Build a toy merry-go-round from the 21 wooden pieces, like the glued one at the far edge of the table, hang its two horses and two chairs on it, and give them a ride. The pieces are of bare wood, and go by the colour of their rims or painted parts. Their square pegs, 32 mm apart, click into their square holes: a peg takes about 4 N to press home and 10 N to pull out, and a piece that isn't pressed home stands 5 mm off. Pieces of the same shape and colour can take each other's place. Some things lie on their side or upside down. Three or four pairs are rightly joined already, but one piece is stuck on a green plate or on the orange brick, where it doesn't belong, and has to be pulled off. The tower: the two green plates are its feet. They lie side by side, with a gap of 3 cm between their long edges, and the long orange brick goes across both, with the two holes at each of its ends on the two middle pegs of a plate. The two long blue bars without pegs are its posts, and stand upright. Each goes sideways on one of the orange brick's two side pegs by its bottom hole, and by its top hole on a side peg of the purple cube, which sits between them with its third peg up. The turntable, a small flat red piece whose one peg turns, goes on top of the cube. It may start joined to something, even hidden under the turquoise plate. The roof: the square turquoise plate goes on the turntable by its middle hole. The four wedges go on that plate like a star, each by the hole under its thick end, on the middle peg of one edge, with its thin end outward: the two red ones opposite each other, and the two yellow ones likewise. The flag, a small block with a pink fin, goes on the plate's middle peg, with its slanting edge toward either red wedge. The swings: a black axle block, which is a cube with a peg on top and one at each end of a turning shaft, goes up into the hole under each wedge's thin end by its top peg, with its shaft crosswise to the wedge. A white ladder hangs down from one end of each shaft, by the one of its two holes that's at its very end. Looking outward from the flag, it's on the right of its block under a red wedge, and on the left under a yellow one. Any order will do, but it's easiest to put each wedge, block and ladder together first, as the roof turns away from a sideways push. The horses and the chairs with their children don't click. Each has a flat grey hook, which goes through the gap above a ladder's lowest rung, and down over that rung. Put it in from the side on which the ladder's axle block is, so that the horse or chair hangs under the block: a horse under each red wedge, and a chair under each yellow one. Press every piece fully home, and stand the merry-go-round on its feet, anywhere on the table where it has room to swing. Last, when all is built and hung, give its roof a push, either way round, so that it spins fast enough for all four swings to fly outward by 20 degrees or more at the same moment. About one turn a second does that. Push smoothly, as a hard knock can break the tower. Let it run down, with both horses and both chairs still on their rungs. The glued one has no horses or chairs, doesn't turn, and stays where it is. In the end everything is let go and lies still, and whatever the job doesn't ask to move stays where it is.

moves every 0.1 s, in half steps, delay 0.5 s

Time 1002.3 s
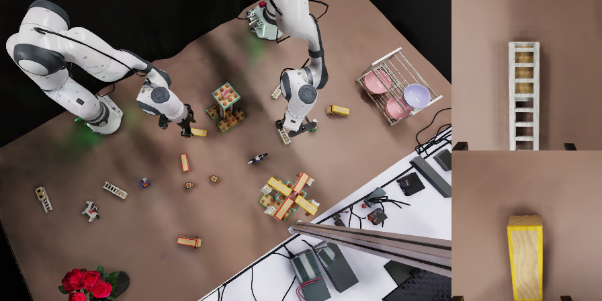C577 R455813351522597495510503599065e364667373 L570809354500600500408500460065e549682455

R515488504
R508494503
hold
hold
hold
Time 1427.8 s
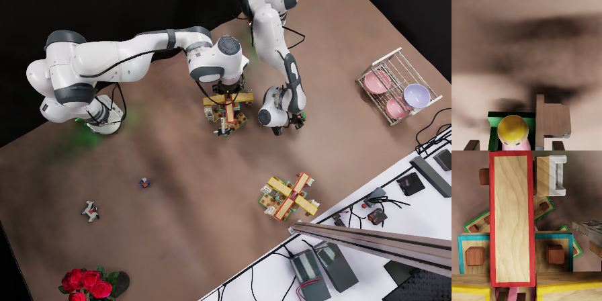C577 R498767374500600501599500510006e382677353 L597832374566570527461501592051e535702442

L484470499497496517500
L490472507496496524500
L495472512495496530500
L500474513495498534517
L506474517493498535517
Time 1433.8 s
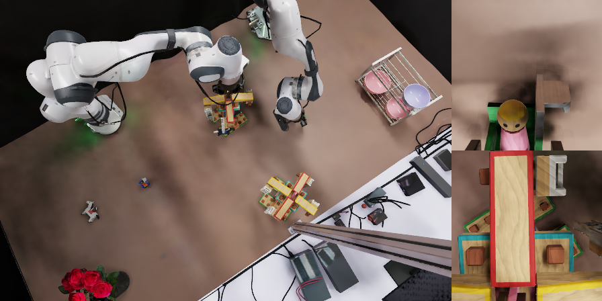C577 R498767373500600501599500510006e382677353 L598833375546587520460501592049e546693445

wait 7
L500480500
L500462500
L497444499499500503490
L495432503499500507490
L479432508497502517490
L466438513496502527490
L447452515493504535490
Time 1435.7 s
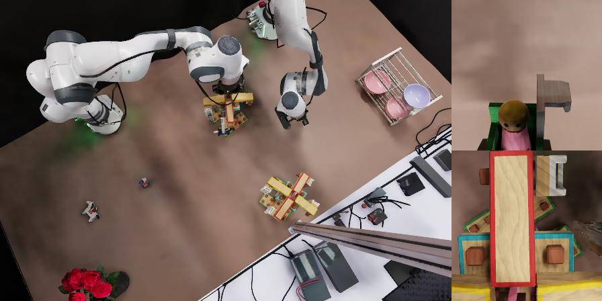C577 R498767373500600501599500510006e382677353 L596823373539591516462500592035e549686451

L412496499486508547490
L412494499486506547490
L412494499487506547490
L411494500487506547490
L410494498487508547490
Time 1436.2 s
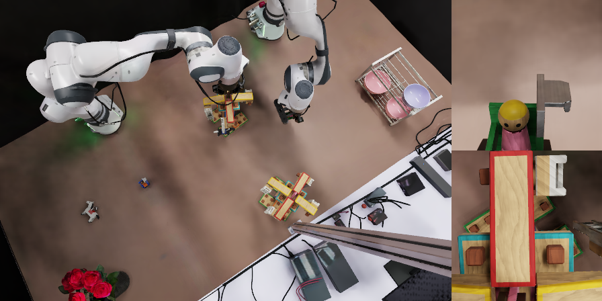C577 R498767373500600501599500510006e382677353 L581820372510599508466496594035e556679457

L410494498487508549490
L408492499488508548490
L407494502489508550490
L406496500492508551490e541514484
L405500498492508551490e544522476
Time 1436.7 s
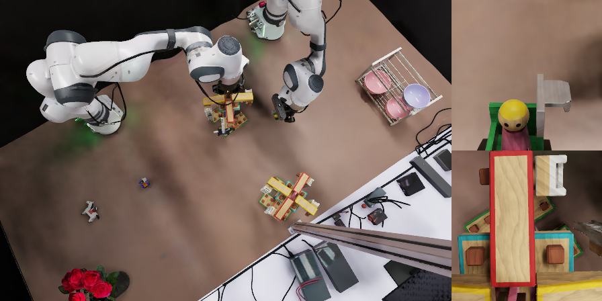C577 R498767373500600501599500510006e382677353 L565820370479598499471494596035e561678459

L411504496491508549490
L415504491491508549490
L420504487492508547490
L422502483493508544490
L426502481494508541490
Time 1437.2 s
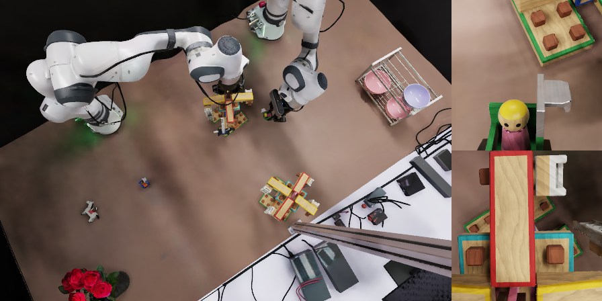C577 R498767373500600501599500510006e382677353 L548818370450586492477496597035e566678458

L430502481495506538490
L435500481496506536490
L441500485496504533490
L453498486496504529490
L459498489497504526490
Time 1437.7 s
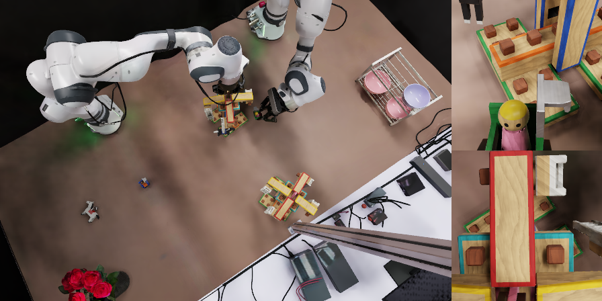C577 R498767373500600501599500510006e382677353 L535818370429569489483498599035e571682455

L463496489498502523490
L466494490499502521490
L467494492501502520490
L467494492501502520490
L467496492499502521490
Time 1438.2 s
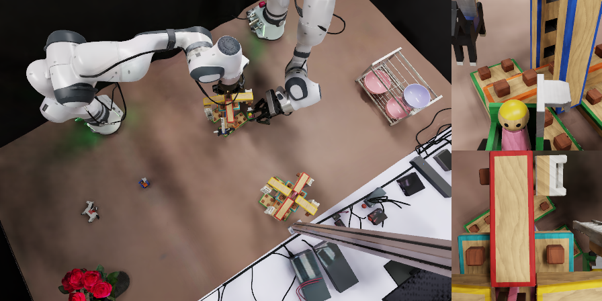C577 R498767373500600501599500510006e382677353 L526819368418556489486500599035e575687450

L471496492500502518490
L477498494501502515490
L483496493502502513490
L486494494503502510490
L487494496503500510490
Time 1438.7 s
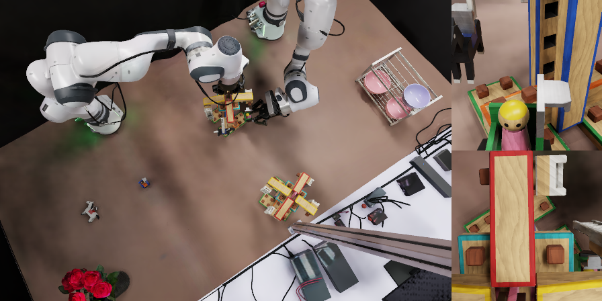C577 R498767373500600501599500510006e382677353 L522818368414549488487501599035e576689448

L486494498503500510490
L488498499504500507490
L492500497
L496502497
Le511504499
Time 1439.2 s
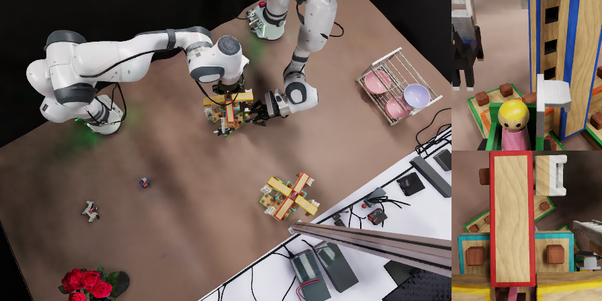C577 R498767373500600501599500510006e382677353 L520818367412546489488502599035e577691446

hold
hold
L504502504
L504504504
L503506505
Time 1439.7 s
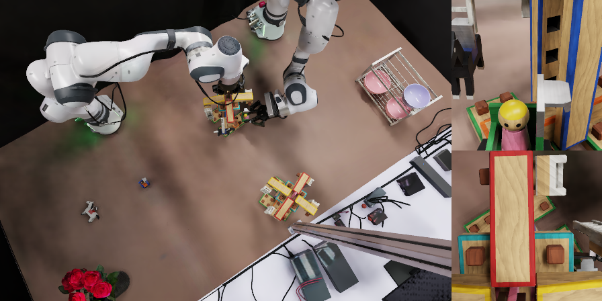C577 R498767373500600501599500510006e382677353 L518818367410543489488501599034e579693445

L502504504
hold
hold
hold
hold
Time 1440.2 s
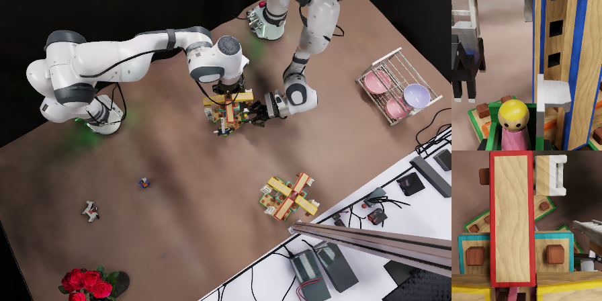C577 R498767373500600501599500510006e382677353 L518818366410542489487500599034e580693445

hold
L509494500
L517490498
L527486496
L533482495
L531480496
L521482498
L516482501502500504490
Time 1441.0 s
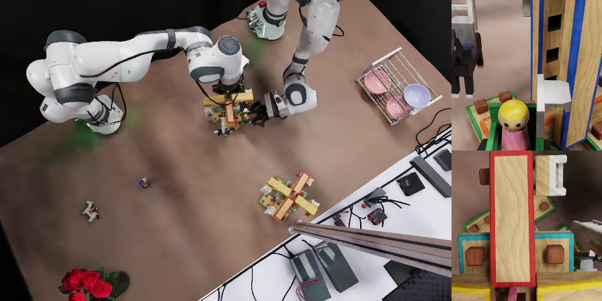C577 R498767373500600501599500510006e382677353 L519818367411543489488500599034e580693446

L514482502
L517482503
L515484504
L517482503
L517482503
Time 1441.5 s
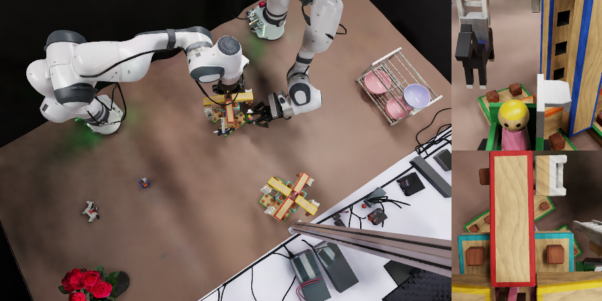C577 R498767373500600501599500510006e382677353 L523817365411545488487500599034e582692446

L513484504
L509486504
L505488506
L504488507
L502488508
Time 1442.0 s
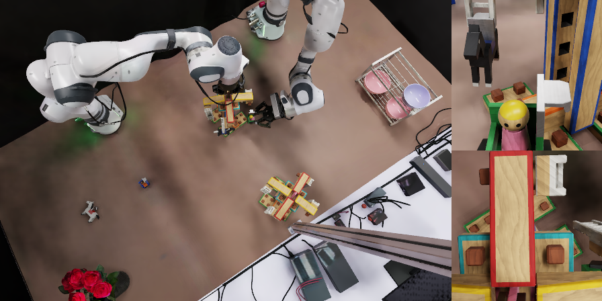C577 R498767373500600501599500510006e382677353 L526816364411545488486499599034e582692447

L502490508
L503492505
L502494504
hold
L496500502
L495502503
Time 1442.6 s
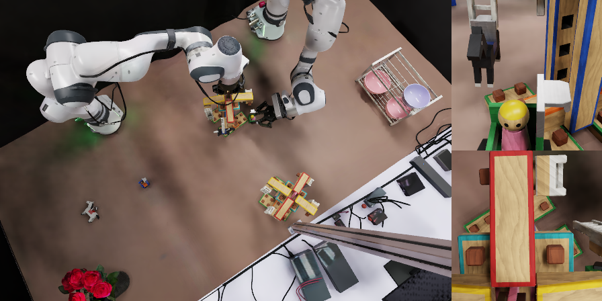C577 R498767373500600501599500510006e382677353 L527815364411544488487499599034e583692447

L496504502
hold
hold
hold
hold
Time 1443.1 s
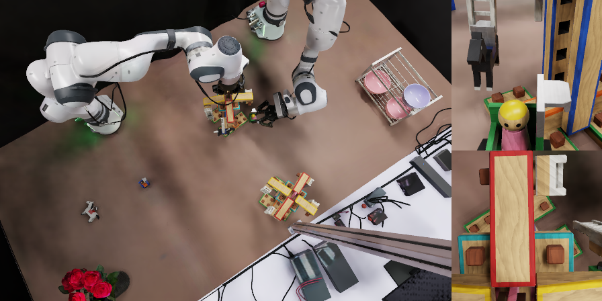C577 R498767373500600501599500511006e382677353 L528814365410543489487499599034e583691448

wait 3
L489504501
L479508502501498502490
L462514505
L448518508499496503490
L445520512497494504490
L449520514496494504490
L464516522493496504490
